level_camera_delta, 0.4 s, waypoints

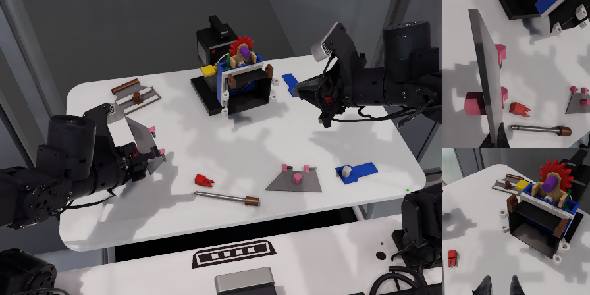R 138 496 556, -76 45 46, 52 0 86, 12. L -132 588 476, 46 58 68, 84 -53 -12, 3. Camera 698, 0 76 65, 100 0 0

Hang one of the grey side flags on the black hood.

R500500500500500500499 L598481536543474536497
